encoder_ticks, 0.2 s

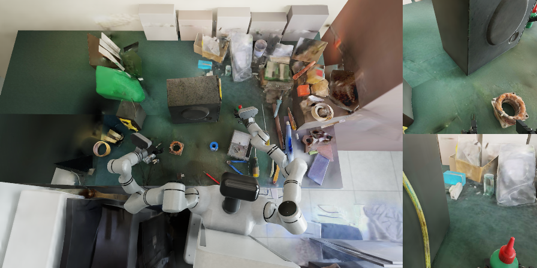R joints 57 107 -123 -63 -155 -40 217, 561 -8 54, 69 33 -64, 43 -90 0, 35. L joints 10 -88 31 111 100 115 -145, 236 408 153, 52 -24 -82, -40 -92 1, 64. Camera -19 109 1403, 28 6 -96, 17 -98 -1
2694,3268,644,1330,287,1589,4512,35,2161,1041,2403,3312,3182,3360,395,64

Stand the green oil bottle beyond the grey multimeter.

2690,3276,640,1344,281,1604,4510,25,2161,1041,2403,3312,3182,3360,395,64
